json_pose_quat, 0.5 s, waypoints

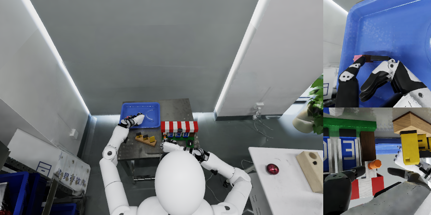R 454 20 112, 83 31 -46, -31 95 8, 35, tips -5 106 214, -5 159 205, -15 117 145, -33 120 143, -51 125 142. L 712 261 35, 49 49 -72, 11 -86 -51, 44, tips 86 93 178, 88 166 183, 74 120 126, 90 121 117, 107 125 111. Camera -59 52 1117, 62 -1 -78, -1 -100 0
{"right": {"position": [0.454, 0.020, 0.112], "rotation": [0.508, -0.113, 0.846, 0.116], "gripper": 0.035, "thumb": [-0.005, 0.106, 0.214], "index": [-0.005, 0.159, 0.205], "middle": [-0.015, 0.117, 0.145], "ring": [-0.033, 0.120, 0.143], "little": [-0.051, 0.125, 0.142]}, "left": {"position": [0.712, 0.261, 0.035], "rotation": [0.268, -0.927, 0.017, -0.261], "gripper": 0.044, "thumb": [0.086, 0.093, 0.178], "index": [0.088, 0.166, 0.183], "middle": [0.074, 0.120, 0.126], "ring": [0.090, 0.121, 0.117], "little": [0.107, 0.125, 0.111]}}

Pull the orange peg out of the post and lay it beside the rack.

{"right": {"position": [0.479, 0.026, 0.100], "rotation": [0.507, -0.112, 0.847, 0.115], "gripper": 0.026, "thumb": [-0.005, 0.108, 0.213], "index": [-0.005, 0.158, 0.204]}, "left": {"rotation": [0.268, -0.927, 0.016, -0.260], "gripper": 0.051}}
